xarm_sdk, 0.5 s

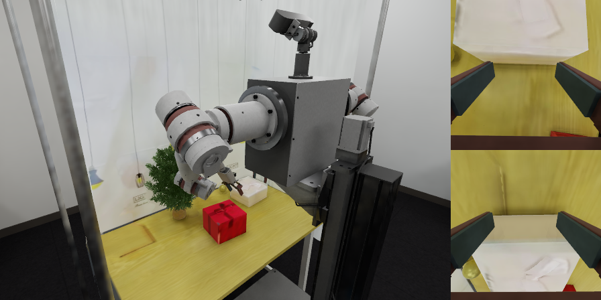R 480 -403 72, -4 10 -99, -100 -7 3, 78. L 464 -193 74, -6 -48 -87, -99 -6 10, 77. Camera -420 636 771, 72 -61 -34, -65 -76 0
right.set_servo_cartesian([480.3, -403.1, 71.8, 178.3, 6.1, -86.4])
right.set_gripper_position(845)
left.set_servo_cartesian([463.7, -193.0, 73.8, 173.2, -28.4, -83.3])
left.set_gripper_position(837)

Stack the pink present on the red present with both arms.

right.set_servo_cartesian([479.4, -394.9, 44.8, 177.9, 6.6, -86.3])
right.set_gripper_position(848)
left.set_servo_cartesian([463.9, -202.8, 44.5, 173.1, -28.3, -83.3])
left.set_gripper_position(848)
